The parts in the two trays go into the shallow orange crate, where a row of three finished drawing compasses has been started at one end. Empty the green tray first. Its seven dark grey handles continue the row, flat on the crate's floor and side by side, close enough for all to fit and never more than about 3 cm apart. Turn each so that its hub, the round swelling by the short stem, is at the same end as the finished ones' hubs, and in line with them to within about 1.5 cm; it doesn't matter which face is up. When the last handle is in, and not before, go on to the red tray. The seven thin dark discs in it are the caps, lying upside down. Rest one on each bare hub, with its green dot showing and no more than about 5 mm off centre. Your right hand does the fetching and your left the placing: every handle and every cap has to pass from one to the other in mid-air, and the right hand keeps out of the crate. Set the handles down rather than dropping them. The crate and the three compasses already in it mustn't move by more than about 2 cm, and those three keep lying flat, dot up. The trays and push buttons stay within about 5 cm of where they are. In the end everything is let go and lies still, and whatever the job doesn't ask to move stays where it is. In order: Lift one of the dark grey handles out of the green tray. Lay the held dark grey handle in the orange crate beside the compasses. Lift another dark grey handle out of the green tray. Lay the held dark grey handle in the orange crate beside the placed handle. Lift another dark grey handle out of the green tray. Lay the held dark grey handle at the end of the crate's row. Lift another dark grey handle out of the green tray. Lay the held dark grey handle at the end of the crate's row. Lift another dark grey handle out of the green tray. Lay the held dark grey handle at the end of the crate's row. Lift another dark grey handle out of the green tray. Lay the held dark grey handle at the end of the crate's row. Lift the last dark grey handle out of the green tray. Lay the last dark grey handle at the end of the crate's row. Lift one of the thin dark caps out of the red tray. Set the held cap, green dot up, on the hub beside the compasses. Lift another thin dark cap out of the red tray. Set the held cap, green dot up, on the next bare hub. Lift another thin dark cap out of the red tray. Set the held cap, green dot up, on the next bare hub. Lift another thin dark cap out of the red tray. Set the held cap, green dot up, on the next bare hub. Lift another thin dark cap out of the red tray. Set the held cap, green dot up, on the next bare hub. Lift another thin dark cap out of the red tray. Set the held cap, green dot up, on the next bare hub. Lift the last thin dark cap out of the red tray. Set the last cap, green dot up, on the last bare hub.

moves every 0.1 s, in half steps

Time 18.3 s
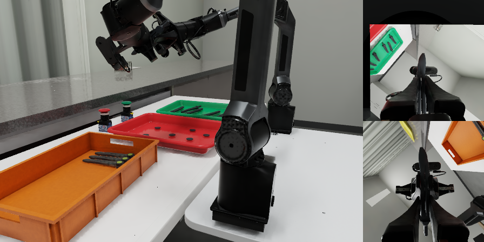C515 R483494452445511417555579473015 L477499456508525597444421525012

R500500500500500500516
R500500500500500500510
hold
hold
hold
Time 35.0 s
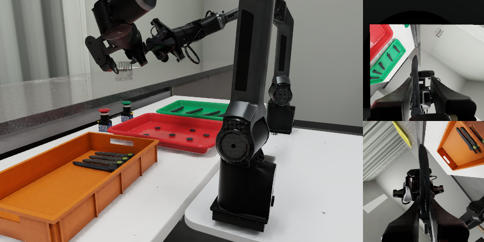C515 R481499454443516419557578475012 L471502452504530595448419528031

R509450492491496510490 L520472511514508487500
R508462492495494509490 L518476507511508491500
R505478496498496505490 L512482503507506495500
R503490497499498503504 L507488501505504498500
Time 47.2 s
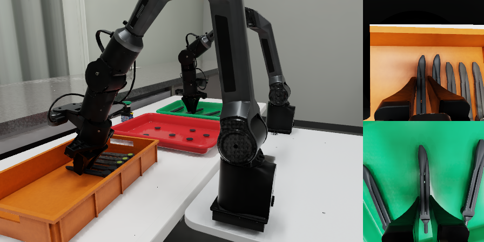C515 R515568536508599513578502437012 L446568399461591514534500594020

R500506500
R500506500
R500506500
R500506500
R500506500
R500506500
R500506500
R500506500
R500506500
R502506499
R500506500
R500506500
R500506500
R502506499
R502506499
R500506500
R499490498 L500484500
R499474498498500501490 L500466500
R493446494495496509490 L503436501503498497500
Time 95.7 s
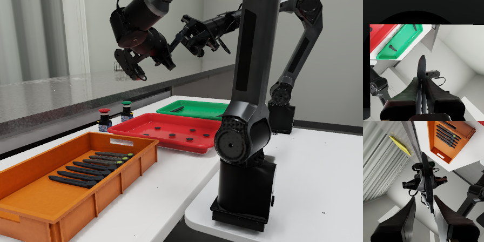C515 R505496460437523426567563462027 L492507452528533590444429543012

R521546537518510477500 L461546456481498526490
R519546538517510475500 L464544459482498523490
R521558543519512470500 L457552456479500527490
R524564550522514466500 L451558454476500530490
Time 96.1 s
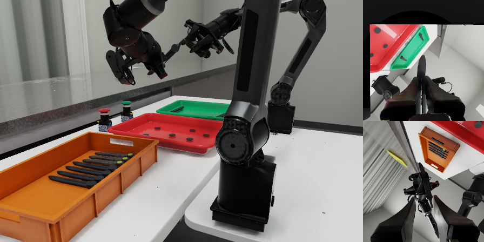C515 R508502466437537432573558463028 L488514445524545586454427551012

R518554542519512474500 L461546465480500524490
R518556547521512473500 L453548464477500528490
R520562555524514470500 L442554458474500531490
R516552546520514476500 L448546466479498527490
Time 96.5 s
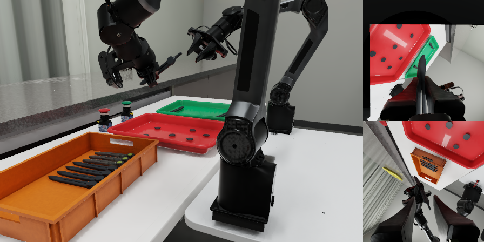C515 R512509472440552439579550464027 L484520438521557579467428561012

R518552551522514475500 L442548458478498529490
R519556557523516472500 L437550451477498532490
R517552554520514476500 L442544458480498529490
R519552557524516474500 L437544451478498529490
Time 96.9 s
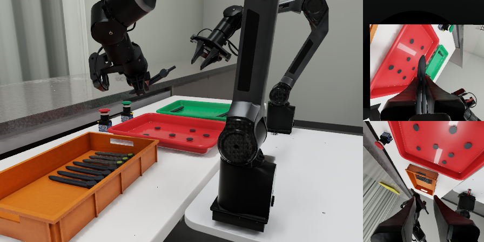C515 R516516478444564448583543464027 L478526431515567573478431569012

R521556563525516472500 L433546442474500531490
R517550558522516475500 L438540449478500529490
R519552564524516474500 L433542442474500531490
R522556569527518471500 L429542437473500534490
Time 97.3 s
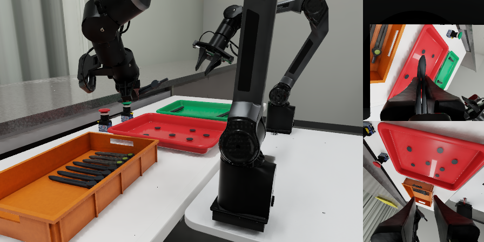C515 R520522485450575457586535462027 L472531423509576564489436576012

R518552562524516474500 L434536444476498530490
R521556567526516474500 L431536438475500533490
R525560572528516470500 L426536432472502536490
R521556567526516474500 L430532441475500533490
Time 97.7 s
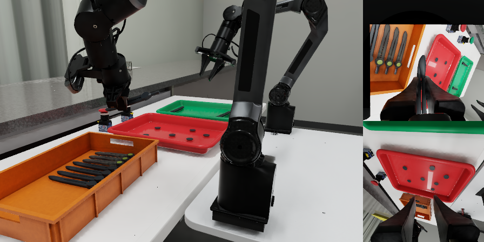C515 R524527492458585468587528460027 L467535415501583555500445583012

R526558569527516471500 L426532436473502534490
R530562574528516468500 L421532430470502537490
R528558569527514471500 L426528436474502535490
R531562571528514468500 L422526432472502536490
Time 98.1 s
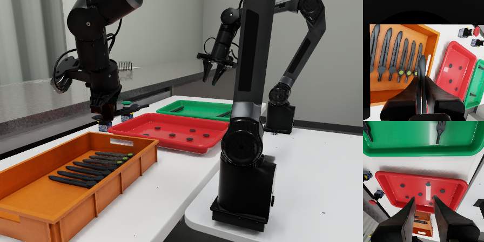C515 R528533499467592478587521456028 L461539406494589546509455589012

R537564575529514467500 L419528424471504539490
R534560568528512470500 L425524433474502535490
R538562571529512467500 L420526428471504539490
R539564575531512467500 L420528422469506540490
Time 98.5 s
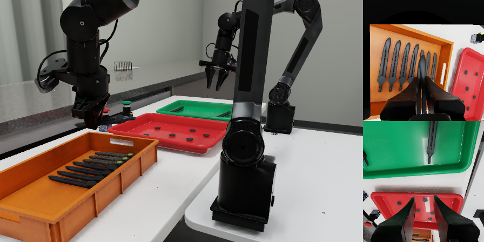C515 R533540505479597487586512451027 L454542398484592536518466592012

R534558568531510471500 L427528429470506537490
R535562570531508471500 L429534428470506535490
R534562568532508473500 L431536432470506535490
R533562564530506474500 L432534434471508534490
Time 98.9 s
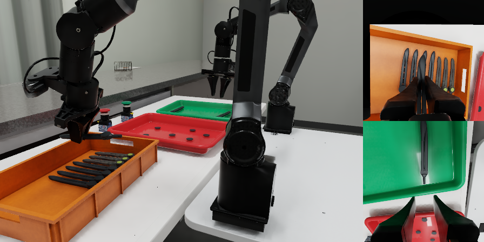C515 R538547512492600496583505445027 L448547390475593527525479595012

R527548556528502479500 L441524445476506530490
R522542549525498482500 L447522453479506527490
R520540546523496483500 L450524461480506524490
R521538543521496484500 L453524464480506524490
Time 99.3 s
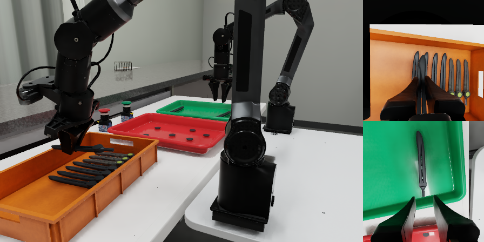C515 R540552515499600502581502442027 L445551385472593522528486595012

R520534541522496486500 L454520465482506523490
R520532539520494487500 L455516467482506523490
R520530539520492487500 L456512469482506523490
R520528539520492487500 L456512469484506524490
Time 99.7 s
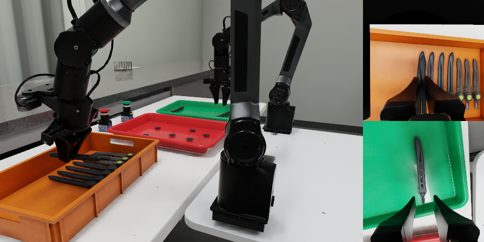C515 R541555516502600504580501440028 L444555384470594519531490595012

R519528538520492487500 L457512471484506524490
R516524537519492487500 L458508475485506522490
R513520534517490488500 L459502476487504521490
R512516532516490491500 L462496477489502520490
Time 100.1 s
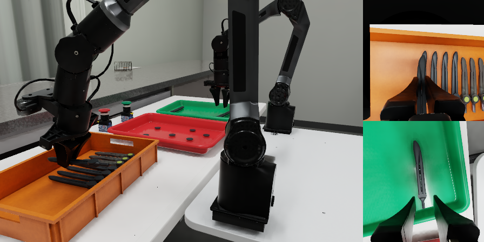C515 R542557517505600506579500439027 L444557383470594518532492594012

R511514530516490491500 L462494477489502520490
R511512530516488491500 L463494479489502520490
R511512530516488491500 L463494479489504520490
R510510528515490494500 L466494482491502519490
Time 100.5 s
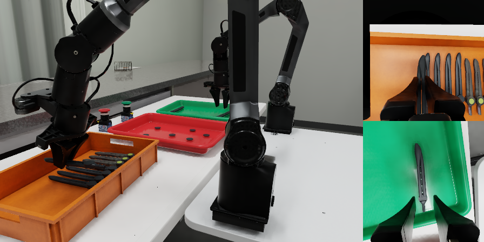C515 R543558519506599509580500440028 L442557381467593515534497594012

R508504523511492495500 L473496488496500515490
R507502516509494496500 L480496494498500510490
R504500509505496498500 L488496497498500505490
R502500505 L493496499
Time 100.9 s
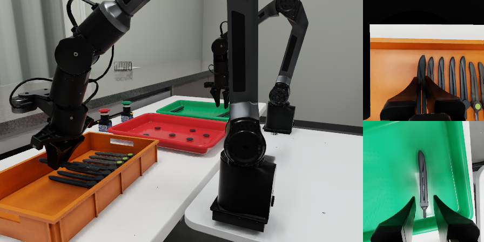C515 R544559521507599513582501442028 L440557380463592514534500594012

L494496501
L494496501
L496496502
L496496502
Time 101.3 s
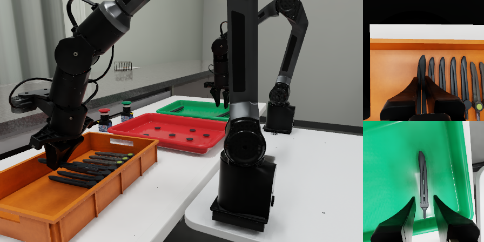C515 R544559521507599513582501443028 L440557380463592514535500594013

L496496502
L498498501
hold
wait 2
R500508500 L500510500
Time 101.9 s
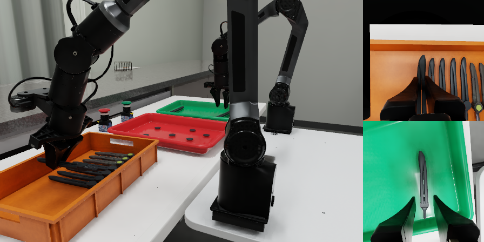C515 R544559521507599513582501443028 L439556380462592514534500594013

R499518498 L498520501
R499528498 L498532501
R498532501 L503540501
R498530501 L504540500
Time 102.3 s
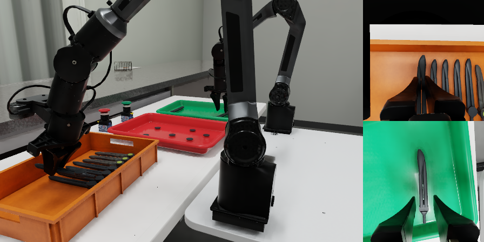C515 R544563521508599513582501443028 L438561380461591513534501594013

R498526501 L506536499
R498518501 L506526499
R498514501 L507522501
R500514500 L507522501
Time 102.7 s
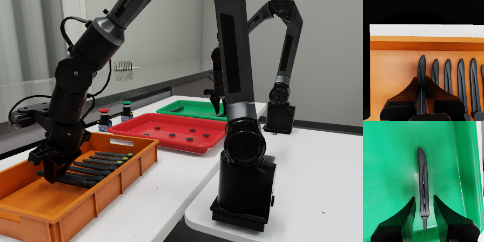C515 R544566521508599513582501443028 L438564380461591513534501594013

R500512500 L509520500
R500512500 L509520500
R500512500 L509520500
R500512500 L509518500
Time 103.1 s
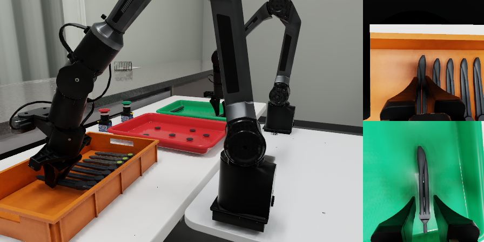C515 R544568521508599513582501443028 L438567380461591514534501594013

R500510500 L509516500
R499506498 L509512500
R501506497 L511508500
R501506497 L511506500
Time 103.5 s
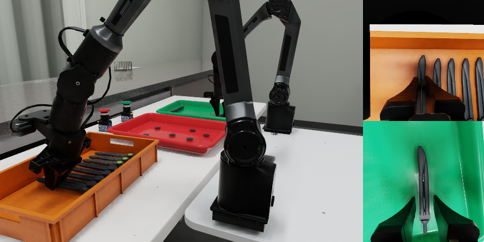C515 R544568521508599514582501443028 L438568380461591514534501594013

R501506497 L511506500
R501506497497500499480 L509506500501500497514
R501506497497500499480 L506504499502500499508
R499506498498500501490 L504502500
